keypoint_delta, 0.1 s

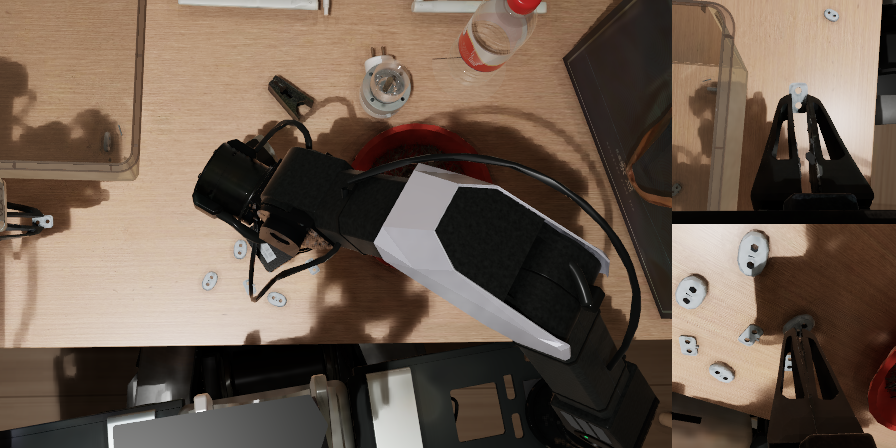R 21 820 82, 1 100 0, 84 -1 55, 1. L -223 665 75, 65 75 5, 8 0 -100, 8. Camera 850, 8 99 11, 100 -8 0

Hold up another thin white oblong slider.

R508485505488498494481501489 L527500496499500511499500501
